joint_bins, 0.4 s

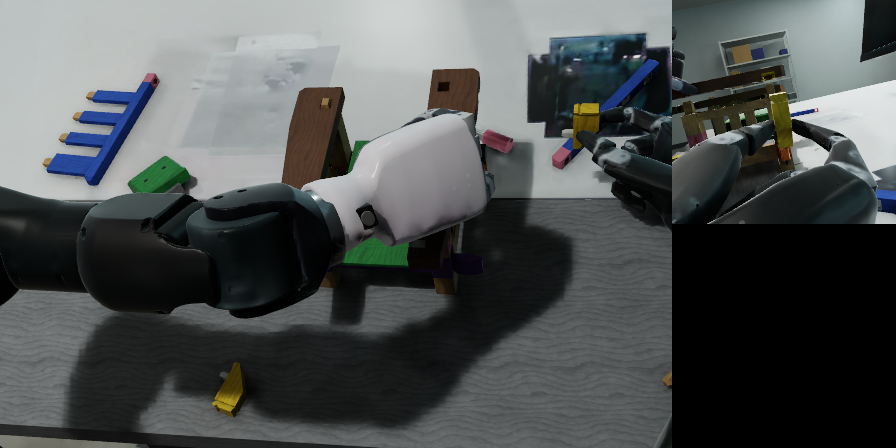R joints -40 -13 -33 53 -1 0 54, 558 -191 95, 18 95 26, 97 -13 -21, 12, tips 3 93 172, 5 130 183, -7 91 119, -28 92 121, -46 95 119. L joints -68 19 -76 -12 82 4 -44, 460 -74 142, 70 14 -70, 20 -98 0, 36, tips 14 100 165, 16 160 170, 22 103 108, 41 105 108, 58 110 105. Camera -27 -184 720, 58 25 -77, 16 -97 -19

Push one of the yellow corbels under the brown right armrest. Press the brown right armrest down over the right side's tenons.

128 128 128 128 128 129 128 0 128 128 128 128 128 128 128 128 128 128 128 128 128 128 128 129 131 126 129 130 125 136 0 128 128 128 128 128 128 128 128 128 128 128 128 128 128 128
